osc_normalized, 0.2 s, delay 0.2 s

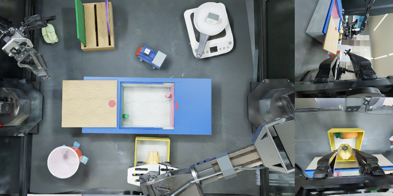R -187 -27 87, 0 -1 -100, 3 100 -1, 48. L 89 288 183, -68 -71 -20, -15 -14 98, 30. Camera -17 -1 848, 6 -1 -100, 0 -100 1

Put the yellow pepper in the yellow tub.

[0.001, 0.001, -0.006, 0.000, 0.000, 0.000, 0.83, 0.000, 0.000, 0.000, 0.000, 0.000, 0.000, 0.01]
